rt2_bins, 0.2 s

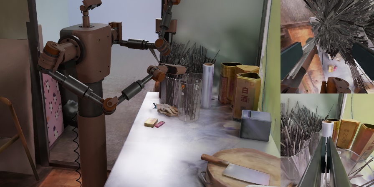R 542 202 321, 44 88 -16, 90 -44 4, 2. L 340 489 415, -2 2 -100, 100 2 -2, 78. Camera 944 -1677 853, -32 88 -34, 94 34 0

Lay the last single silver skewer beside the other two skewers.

0 129 126 138 131 129 128 255 128 128 128 128 128 128 0
